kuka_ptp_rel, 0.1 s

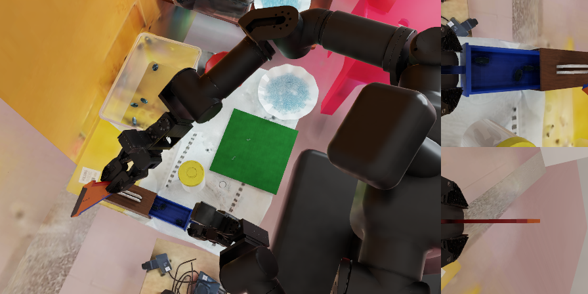R joints 105 -165 -83 -68 -78 10 -5, 611 142 180, 53 69 -50, 79 -61 0, 4. L joints 4 36 -28 -124 67 43 55, 379 149 57, 62 -4 -79, -6 -100 0, 10. Camera 252 300 1317, 10 -29 -95, -95 -32 0

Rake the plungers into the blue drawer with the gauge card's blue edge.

R: GRIP(0.0)
L: PTP_REL {A1 -1.84, A2 -0.84, A3 -0.06, A4 1.64, A5 0.28, A6 0.85, A7 -0.35}
L: GRIP(5.9)
